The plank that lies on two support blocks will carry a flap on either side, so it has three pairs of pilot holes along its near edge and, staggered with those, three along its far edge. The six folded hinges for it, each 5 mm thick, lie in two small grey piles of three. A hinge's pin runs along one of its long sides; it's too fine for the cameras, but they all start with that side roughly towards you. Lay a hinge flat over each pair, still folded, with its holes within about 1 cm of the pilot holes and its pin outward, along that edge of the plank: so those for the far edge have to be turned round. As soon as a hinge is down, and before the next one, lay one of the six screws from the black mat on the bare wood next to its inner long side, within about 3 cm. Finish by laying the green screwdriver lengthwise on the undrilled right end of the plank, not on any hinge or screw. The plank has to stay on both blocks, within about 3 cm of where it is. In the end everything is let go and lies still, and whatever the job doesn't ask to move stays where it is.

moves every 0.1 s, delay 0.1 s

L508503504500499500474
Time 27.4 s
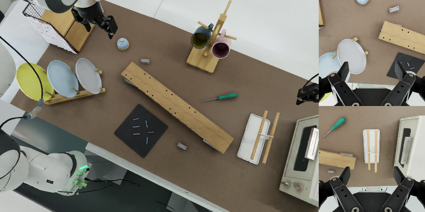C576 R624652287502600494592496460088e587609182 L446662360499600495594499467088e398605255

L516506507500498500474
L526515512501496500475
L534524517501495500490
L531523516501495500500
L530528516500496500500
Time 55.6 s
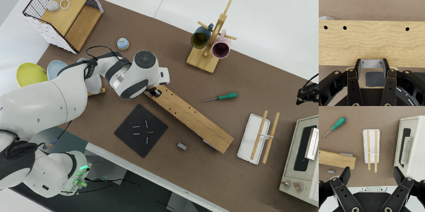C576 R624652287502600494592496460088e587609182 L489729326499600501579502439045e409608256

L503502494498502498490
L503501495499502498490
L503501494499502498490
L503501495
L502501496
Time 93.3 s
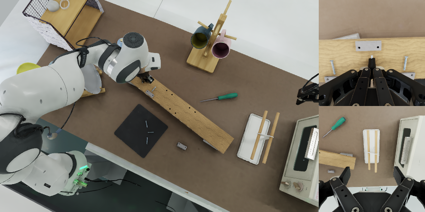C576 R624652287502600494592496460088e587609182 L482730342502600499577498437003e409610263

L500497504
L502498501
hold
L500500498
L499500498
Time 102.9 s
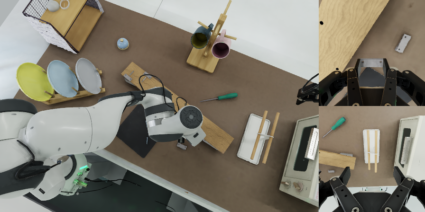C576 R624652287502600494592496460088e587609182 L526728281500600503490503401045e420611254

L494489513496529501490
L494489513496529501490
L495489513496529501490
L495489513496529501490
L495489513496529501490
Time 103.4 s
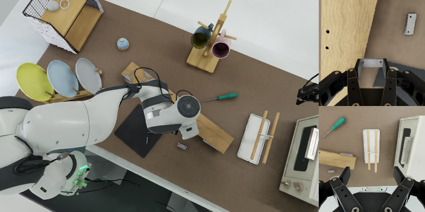C576 R624652287502600494592496460088e587609182 L523726289500600503453503412045e418611256

L496490512496529501490
L496491513496529501490
L496491513496529501490
L497492513496529501490
L497493514496529501490
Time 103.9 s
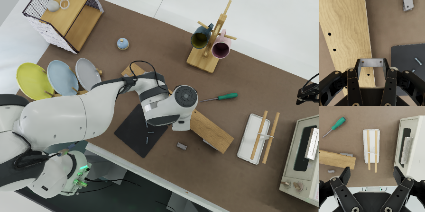C576 R624652287502600494592496460088e587609182 L521725296500600503428502431045e418611257

L498494514496529501490
L499495515496529500490
L499496515496529500490
L500497516496529501490
L500498516496529501490
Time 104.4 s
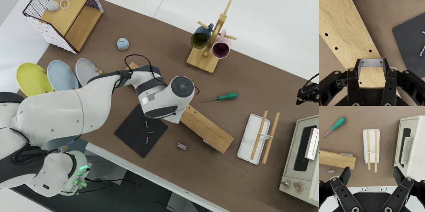C576 R624652287502600494592496460088e587609182 L518723304500600503407501463045e416611259

L501498516496529501490
L502500517496530501490
L502501518496530501490
L502502519496530501490
L502502520496530501490
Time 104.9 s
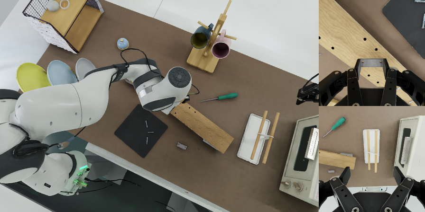C576 R624652287502600494592496460088e587609182 L516723311500600503400500497045e416611262

L503502520496530501490
L503502520496530501490
L503502519497530500490
L503503519497530500490
L502503519496530500490
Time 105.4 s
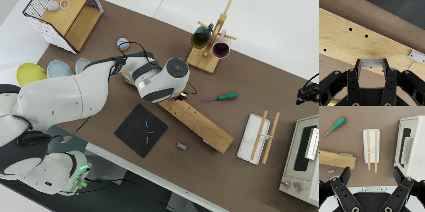C576 R624652287502600494592496460088e587609182 L514724318499600503405499532045e416613266

L503504520496530500490
L503505519496526500490
L503506518496521500490
L504505513496516500490
L505506508496511500490
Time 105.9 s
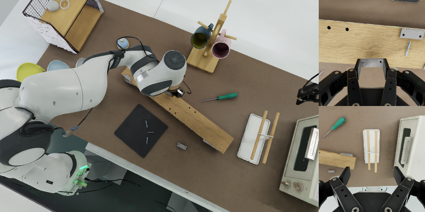C576 R624652287502600494592496460088e587609182 L513725325500600503417498556045e415614269

L506507505497507500490
L506508503497505500490
L507507502497504500490e498510520
L507507502497503499490e497510521
L508508502496502499490
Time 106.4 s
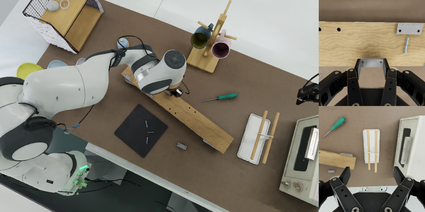C576 R624652287502600494592496460088e587609182 L513728326498600503421497562045e416616272

L507507503496501499490
L507505502497500499490
L508502501497500498490
L508499501497500498490
L508498501497500498490
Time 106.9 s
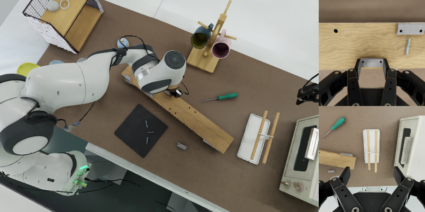C576 R624652287502600494592496460088e587609182 L512730326498600502422497562045e415617275

L508498502498500498490
L507499501
L505501501
L502502500
hold
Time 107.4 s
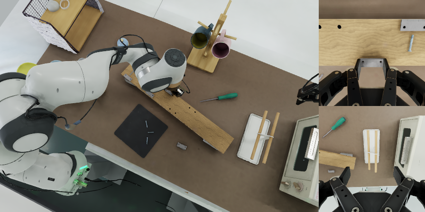C576 R624652287502600494592496460088e587609182 L514730327501600500421500562045e415618276

hold
L498499499
L498498499
L498498500
L498498500
